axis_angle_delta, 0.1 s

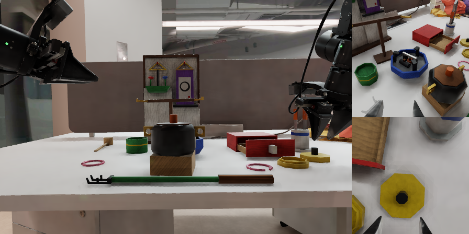R 449 -316 61, 42 8 -91, 19 -98 0, 34. L 366 160 180, 70 -67 -26, -69 -72 0, 28. Camera -32 -14 118, 100 3 -3, 3 -100 -2

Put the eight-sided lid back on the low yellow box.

right position: 0.6 0.1 -1.1; rotation: 0.14 0.53 -0.83 0.1; gripper: 3.3
left gripper: 2.8
